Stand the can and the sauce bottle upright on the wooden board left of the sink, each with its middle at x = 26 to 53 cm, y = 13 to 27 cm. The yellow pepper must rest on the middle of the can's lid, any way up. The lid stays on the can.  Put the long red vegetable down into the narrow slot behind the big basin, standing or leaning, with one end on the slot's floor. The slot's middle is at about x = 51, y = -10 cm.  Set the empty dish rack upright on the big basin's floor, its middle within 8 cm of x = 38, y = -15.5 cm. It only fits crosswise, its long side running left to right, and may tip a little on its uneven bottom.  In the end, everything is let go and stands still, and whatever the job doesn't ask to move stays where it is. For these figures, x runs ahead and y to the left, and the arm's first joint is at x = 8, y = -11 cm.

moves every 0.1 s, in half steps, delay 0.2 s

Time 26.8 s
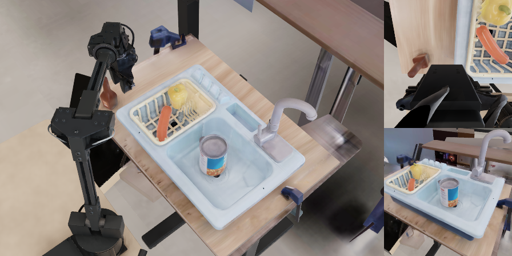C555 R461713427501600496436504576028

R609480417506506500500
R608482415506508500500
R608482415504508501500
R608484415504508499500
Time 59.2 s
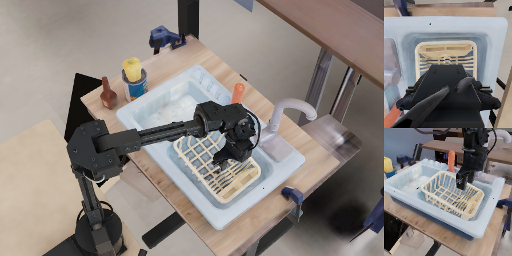C555 R522715373497600501579502562034

R499488503
R499488503
R499488503
R500492500
R500496500
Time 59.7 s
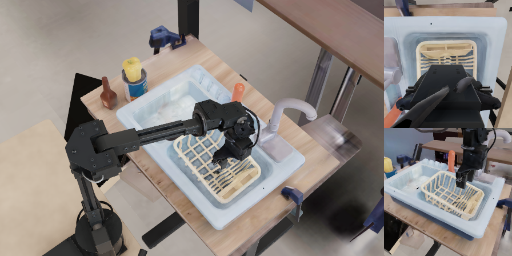C555 R522714373498600501579501562034

hold
hold
hold
hold
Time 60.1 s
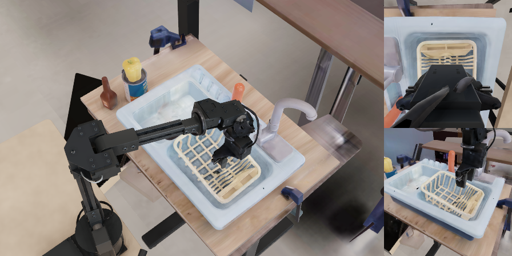C555 R522714373499600500578501562034

hold
hold
hold
hold
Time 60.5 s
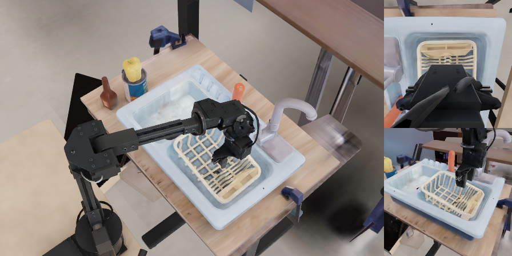C555 R522714373499600500578501562034

hold
hold
hold
hold
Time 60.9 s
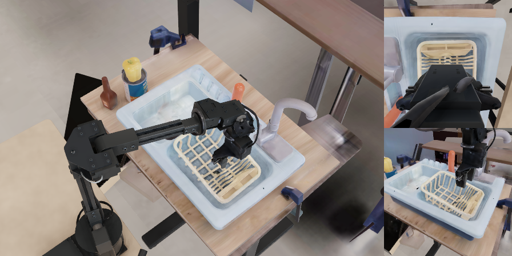C555 R522714373499600500578501562034

done
